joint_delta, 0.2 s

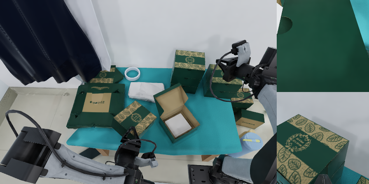R joints -19 77 55 -9 -47 -23, 391 -314 250, 79 50 -35, 53 -85 -1, 0. L joints -101 104 61 -70 -72 -9, 109 27 147, 96 -6 -28, -25 27 -93, 63. Camera -84 -34 738, 54 6 -84, 6 -100 -4

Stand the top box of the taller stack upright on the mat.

L497553516485489379498
